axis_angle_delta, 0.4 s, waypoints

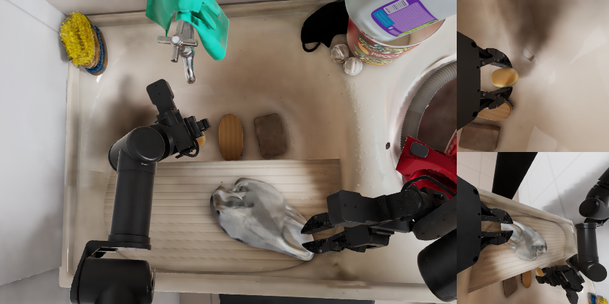R 213 -29 31, -29 67 -68, 95 10 -30, 18. L 463 276 -208, 18 8 -98, 42 -91 1, 54. Camera 299 -1 850, 10 17 -98, 2 -99 -16

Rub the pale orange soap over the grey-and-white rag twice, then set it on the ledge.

right position: -0.2 0.2 -0.6; rotation: 0.25 0.70 -0.67 0.1; gripper: 1.9
left position: 0.5 0.2 6.3; rotation: 0.47 -0.82 -0.32 6.2; gripper: 1.3
